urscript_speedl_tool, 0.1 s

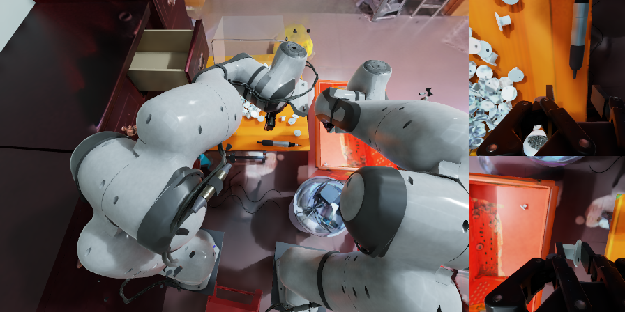R 363 775 429, 3 100 2, -100 3 1, 27. L 85 708 432, -10 99 0, -13 -1 -99, 53. Camera 845, -6 92 38, 100 7 0

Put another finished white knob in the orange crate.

speedl(in_tool([0.003, -0.277, 0.020, 0.00, 0.00, 0.00]), a=5) # right
rq_move(255) # right
speedl(in_tool([0.110, 0.051, 0.073, 0.02, 0.08, -0.03]), a=5) # left
rq_move(106) # left
